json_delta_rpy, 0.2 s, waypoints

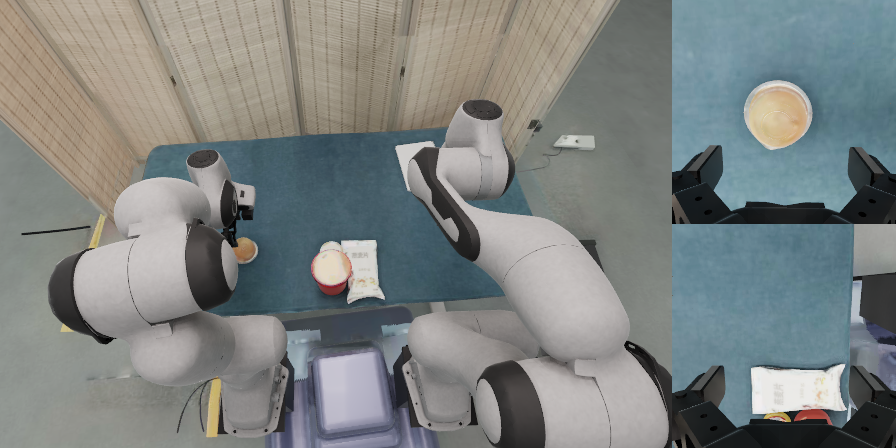R 332 -243 324, 1 1 -100, -100 0 -1, 85. L 379 314 152, -1 2 -100, -100 -3 1, 85. Camera -181 20 1123, 51 0 -86, -3 -100 -1

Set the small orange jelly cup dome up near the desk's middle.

{"left": {"position": {"x": 5.5, "y": 5.1, "z": -28.4}, "rotation": {"roll": -0.3, "pitch": -0.1, "yaw": 0.0}}}
